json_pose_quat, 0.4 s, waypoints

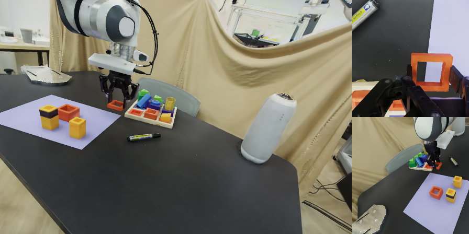R 580 158 83, -1 -1 -100, -47 88 0, 54. Camera 174 -325 372, 79 44 -43, 56 -79 23
{"arm": {"position": [0.580, 0.158, 0.083], "rotation": [0.008, 0.243, -0.970, 0.001], "gripper": 0.054}}

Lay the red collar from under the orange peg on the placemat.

{"arm": {"position": [0.497, 0.183, 0.031], "rotation": [0.001, 0.216, -0.976, 0.002], "gripper": 0.014}}
